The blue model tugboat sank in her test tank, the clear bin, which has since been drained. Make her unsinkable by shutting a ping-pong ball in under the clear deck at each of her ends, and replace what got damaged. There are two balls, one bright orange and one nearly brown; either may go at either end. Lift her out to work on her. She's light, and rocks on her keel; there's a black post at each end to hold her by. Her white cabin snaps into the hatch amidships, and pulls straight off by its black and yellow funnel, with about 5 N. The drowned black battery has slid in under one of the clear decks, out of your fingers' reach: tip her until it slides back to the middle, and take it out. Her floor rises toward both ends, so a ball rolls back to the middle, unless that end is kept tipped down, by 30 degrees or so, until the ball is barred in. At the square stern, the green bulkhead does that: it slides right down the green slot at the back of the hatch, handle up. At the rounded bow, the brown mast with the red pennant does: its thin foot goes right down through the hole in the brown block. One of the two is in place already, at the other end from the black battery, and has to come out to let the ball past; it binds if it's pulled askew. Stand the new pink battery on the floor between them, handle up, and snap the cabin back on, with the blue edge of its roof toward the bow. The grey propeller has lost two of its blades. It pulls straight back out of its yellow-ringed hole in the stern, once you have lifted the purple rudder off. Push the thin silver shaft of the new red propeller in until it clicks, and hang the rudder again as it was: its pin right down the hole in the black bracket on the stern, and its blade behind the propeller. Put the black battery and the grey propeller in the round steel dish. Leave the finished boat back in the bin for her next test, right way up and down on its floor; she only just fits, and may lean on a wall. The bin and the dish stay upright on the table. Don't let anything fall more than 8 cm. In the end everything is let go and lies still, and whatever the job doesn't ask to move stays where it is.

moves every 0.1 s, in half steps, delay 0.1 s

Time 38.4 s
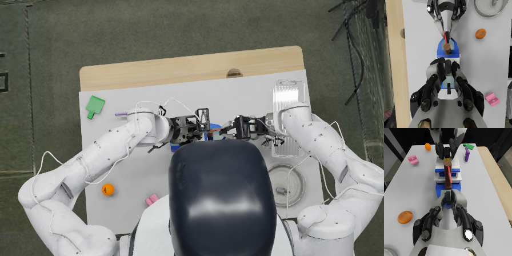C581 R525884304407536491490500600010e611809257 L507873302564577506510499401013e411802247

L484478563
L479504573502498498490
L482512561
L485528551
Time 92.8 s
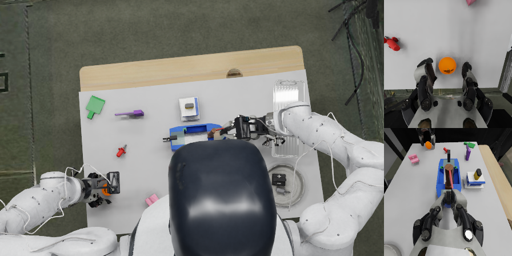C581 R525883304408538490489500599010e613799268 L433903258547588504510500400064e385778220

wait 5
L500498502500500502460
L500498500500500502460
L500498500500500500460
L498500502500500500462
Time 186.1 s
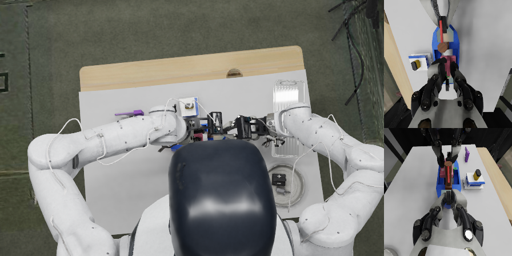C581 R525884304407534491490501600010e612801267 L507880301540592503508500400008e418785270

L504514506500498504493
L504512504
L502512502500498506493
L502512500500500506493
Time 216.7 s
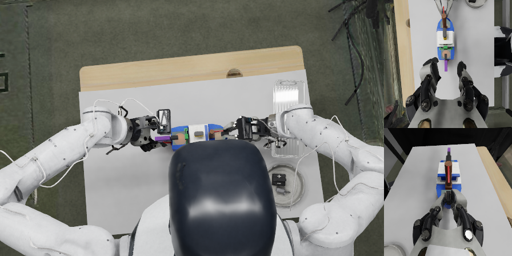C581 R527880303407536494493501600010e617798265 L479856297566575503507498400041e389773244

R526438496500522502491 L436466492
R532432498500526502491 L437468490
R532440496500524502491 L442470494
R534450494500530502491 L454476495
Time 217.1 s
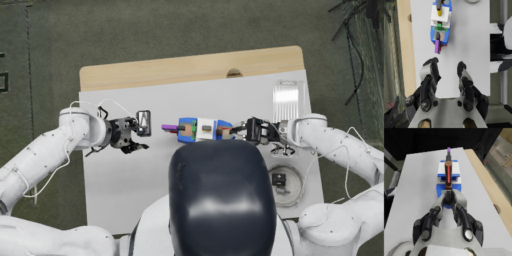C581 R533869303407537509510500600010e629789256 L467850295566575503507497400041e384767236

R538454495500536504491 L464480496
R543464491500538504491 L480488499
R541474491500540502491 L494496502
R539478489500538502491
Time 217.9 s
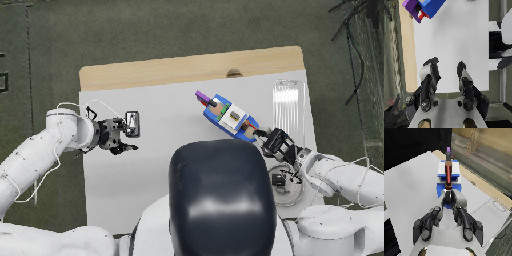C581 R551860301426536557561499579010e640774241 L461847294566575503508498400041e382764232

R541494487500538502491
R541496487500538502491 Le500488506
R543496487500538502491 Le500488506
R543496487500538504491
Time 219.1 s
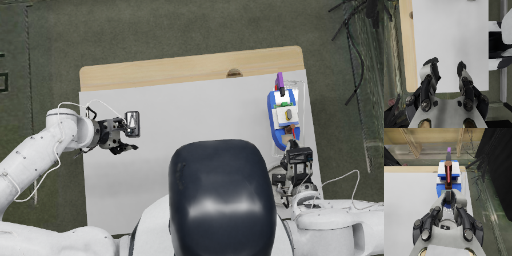C581 R578860294489536593599500512010e639779236 L461847294566575503508498400041e382762232

R518502501502514500491e497514484
R516504499502512500491
R514502501502508498491 Le500490506
R512502503504506500491 Le500488506
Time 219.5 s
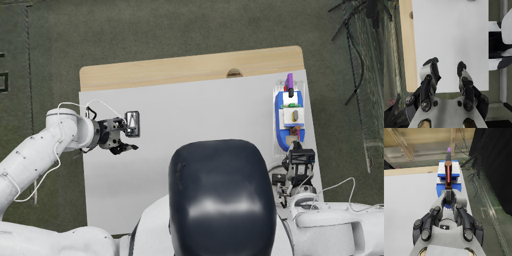C581 R581861293498537593600500503010e639782234 L461847294566575503508498400041e382762232

R512504503504508500491
R510504503502508500491
R506500504
R504496506
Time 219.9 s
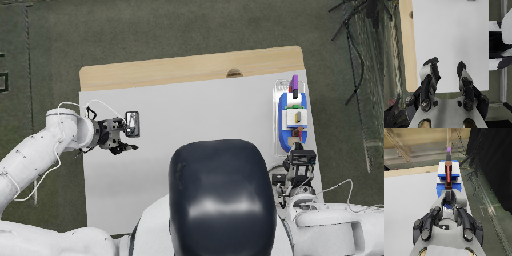C581 R582863292502536593600501498010e638784234 L461847294566575504508498400041e382761233

R504494506
R502494506
R502494506
R502494506
R504494506
R504492506
R504496504
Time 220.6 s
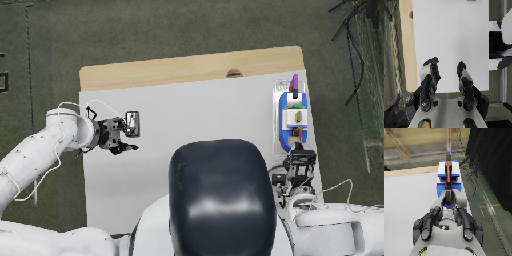C581 R582863293502536593600501498010e638784234 L461847294566575503508498400041e382761233

R502496504
R502496504
R502496504
R502496504
R502496504
R502496504
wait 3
R500504502
R500510502
R498514500
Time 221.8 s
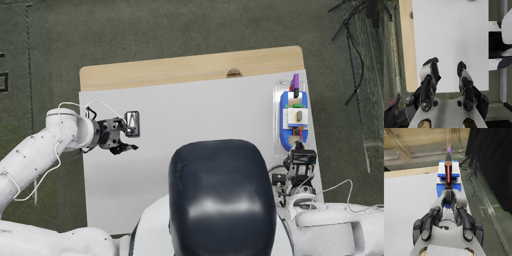C581 R583863293502535593600500497010e638785234 L461847294566575503508498400042e382761233

R498514500
R498514500
R498514500
R496516500
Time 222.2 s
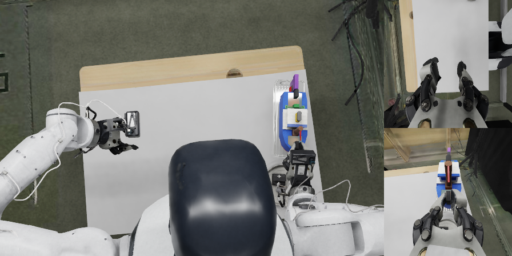C581 R583866293503535594600500497010e637787233 L461847294566575503508498400042e382761233

R496516500
R498516500
R498516498
R498516498
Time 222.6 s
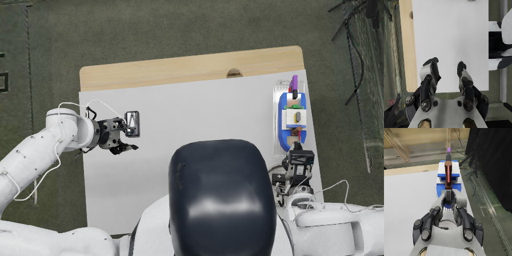C581 R583869293503535594600500497010e636789233 L461847294566575503508498400042e382761233

R498516498
R498516500e495512486
R496516500e495512486
R500516496
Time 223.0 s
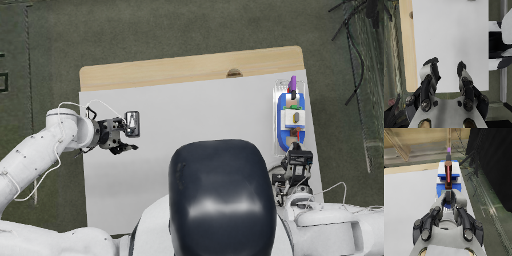C581 R583872294502535594600500498010e635791232 L461847294566575503508498400042e382761233

R500516496
R498516498
R498516498
R498516498
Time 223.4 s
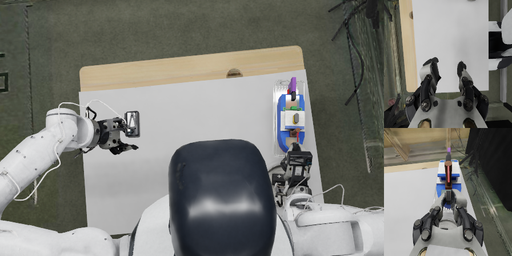C581 R583874293503535594600500497010e634793231 L461847294566575503508498400042e382761233

R498516500
R496516500
R496516500
R496516498
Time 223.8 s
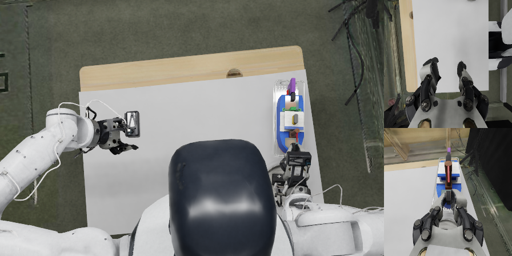C581 R583877293503535594600500497010e633795231 L461847294566575503508498400042e382761233

R498516498
R498516498
R498516500
R496514500
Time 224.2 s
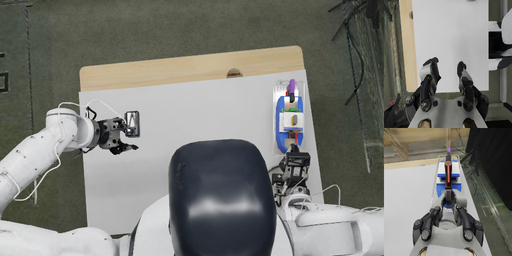C581 R583881293503535594600500497010e631796231 L461847294566575503508498400042e382761233

R496514500
R496514498
R498508498e497506490
R498504498e499504490
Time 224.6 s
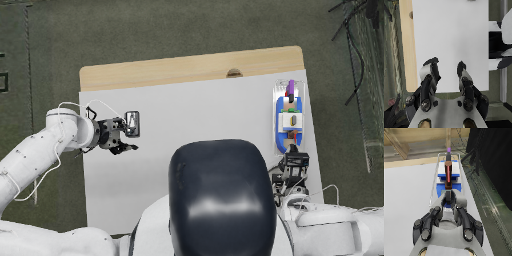C581 R583883294502535594600500497010e630798231 L461847294566575503508498400042e382761233

R500504496
R498504496
R498504498
R498504498
R498504496
R498504496
R498504496
R498504496
R498504496
R498504498
R498502498
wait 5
R500502498498502500533
R500502498498502500533
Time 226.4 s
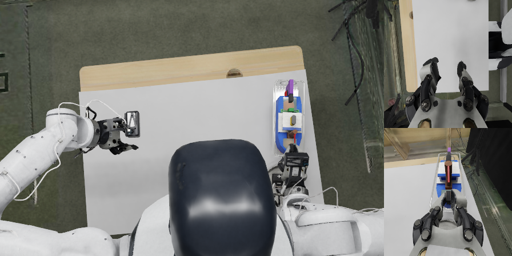C581 R583883294502535594600500497013e630798230 L461847294566575503508498400042e382761233

R500500500500500500525
R502498500500500500506
R502492494
R501488488
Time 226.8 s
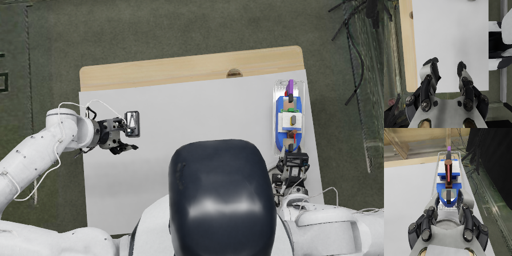C581 R582883293502536593600501497042e630798229 L461847294566575503508498400042e382761233

R502482472
R501476458
R502464442
R501454432
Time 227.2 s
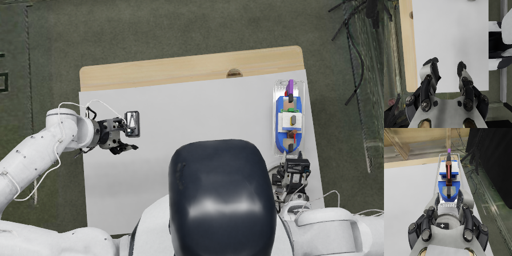C581 R582878287503535594600501497042e632796227 L461847294566575503508498400042e382761233

R500462444
R501474460e510480471
R501486480e506488476
R505496490
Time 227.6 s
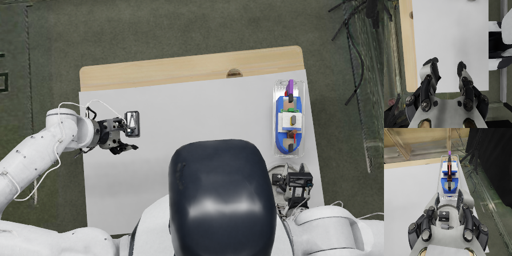C581 R582871277502536593600501497042e635791224 L461847294566575503508498400042e382761233

hold
R504498502
hold
hold
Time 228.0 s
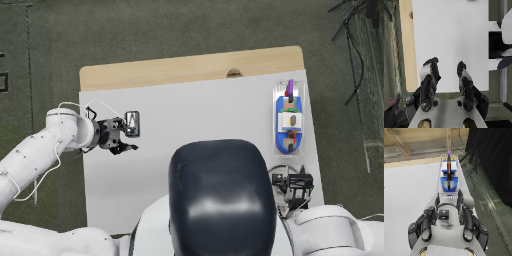C581 R582871277502536593600501497042e635791223 L461847294566575503508498400042e382761233

hold
hold
hold
hold
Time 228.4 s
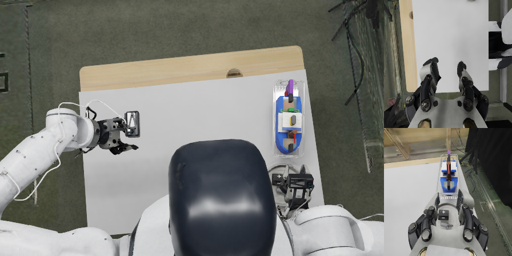C581 R582871277502536593600501497042e635791223 L461847294566575503508498400042e382761233

hold
hold
hold
hold
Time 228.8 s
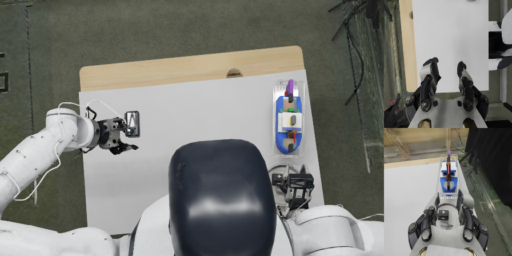C581 R582871277503536593600501497042e635790223 L461847294566575503508498400042e382761233

hold
hold
hold
hold
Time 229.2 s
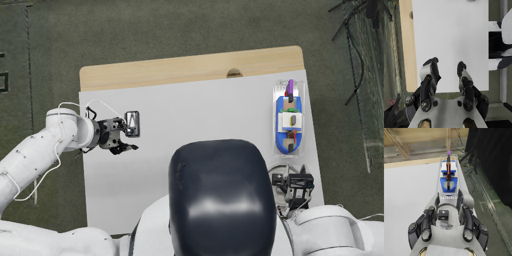C581 R582871277503536593600501497042e635790223 L461847294566575503508498400042e382761233

done
